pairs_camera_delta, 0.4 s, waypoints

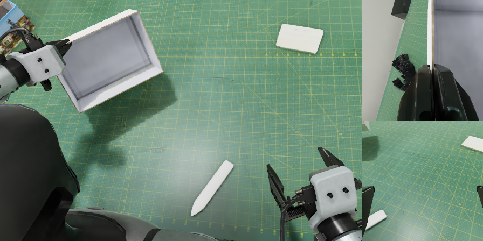R 186 67 521, -24 -70 67, 95 -30 3, 82. L -226 -149 637, 54 -57 61, 35 82 45, 2. Camera 694, -17 -41 -90

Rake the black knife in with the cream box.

L: position x=-25 y=-63 z=+6 rotation rx=+31.0 ry=-38.8 rz=+12.7 grip=-2
